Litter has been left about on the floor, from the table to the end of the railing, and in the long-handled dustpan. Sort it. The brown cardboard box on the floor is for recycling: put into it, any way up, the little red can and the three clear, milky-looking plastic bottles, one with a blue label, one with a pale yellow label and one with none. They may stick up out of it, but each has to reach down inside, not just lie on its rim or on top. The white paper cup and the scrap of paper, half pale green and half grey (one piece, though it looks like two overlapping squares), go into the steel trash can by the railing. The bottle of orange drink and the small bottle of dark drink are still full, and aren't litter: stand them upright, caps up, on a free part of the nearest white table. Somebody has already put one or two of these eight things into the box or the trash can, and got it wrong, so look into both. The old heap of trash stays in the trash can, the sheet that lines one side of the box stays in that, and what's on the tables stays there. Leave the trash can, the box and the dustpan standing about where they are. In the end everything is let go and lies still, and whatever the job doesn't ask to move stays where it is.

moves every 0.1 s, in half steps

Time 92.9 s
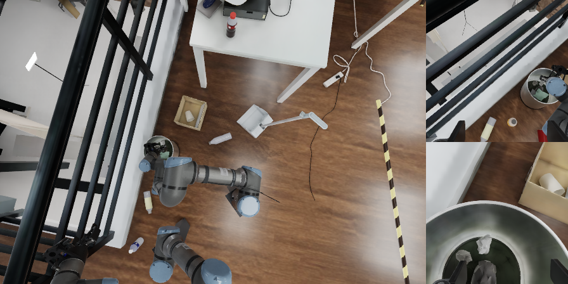C585 R396883282506588547598487512087 L364720178472587541582500558088

R553380578470484498500
R556398580470482498500
R543428561477486498500
R530454541486490500500
R516472523492494502500
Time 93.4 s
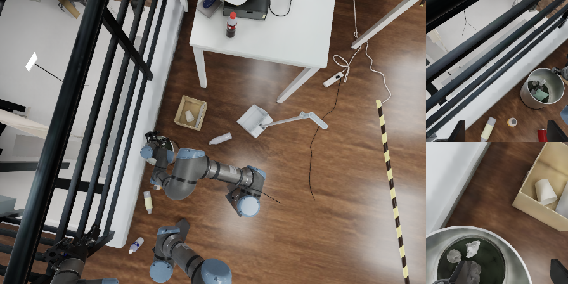C585 R402870292504593535597488521087 L364720178472587541582500558088

R509486511
R504492505
R502494501
R500496500
hold
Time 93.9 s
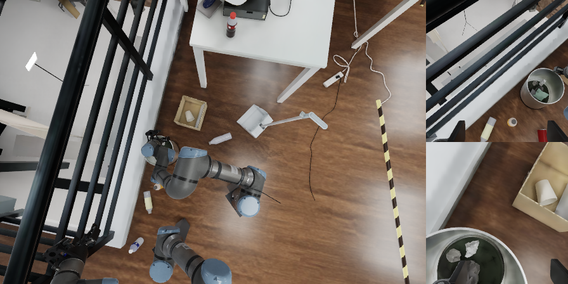C585 R403868293503594534597489522087 L364720178472587541582500558088

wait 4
R502510511498500499500
R505536542495498497500
R514576588487496494500
R534626640481492492500
R560674690474488492500
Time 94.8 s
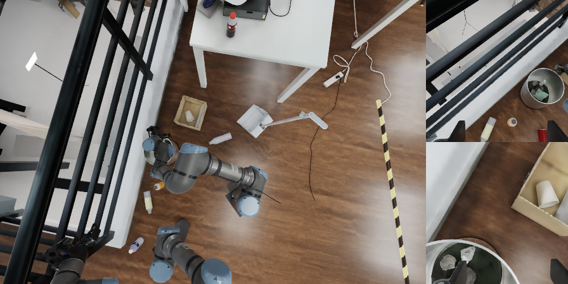C585 R404875302504595530596488524087 L364720178472587541582500558088

R555648660477490494500
R584676685473488496500
R567634634481490499500
R598664661477488501500
R629688675476486503500
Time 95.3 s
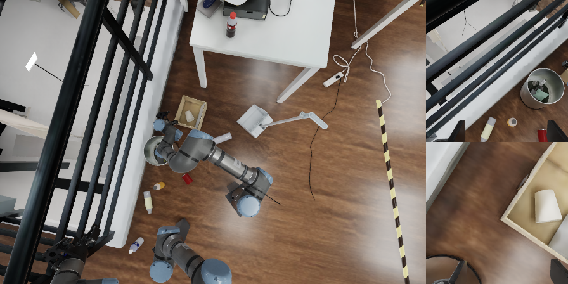C585 R415899327504598519595490531087 L364720178472587541582500558088

R612656644481488504500
R637670646479488505500
R648668634480488508500
R619632602485490507500
R618622589487492508500
